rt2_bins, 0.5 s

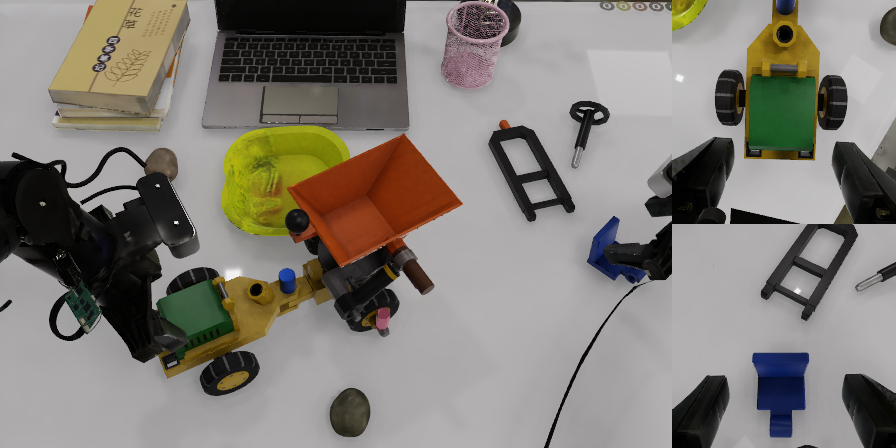R 437 -390 73, 44 45 -78, 70 -71 -1, 74. L 319 132 129, 12 -29 -95, -90 -43 2, 63. Camera 6 -37 726, 56 -1 -83, -1 -100 0

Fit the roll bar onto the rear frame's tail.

0 153 142 142 116 162 104 1 128 128 128 128 128 128 76
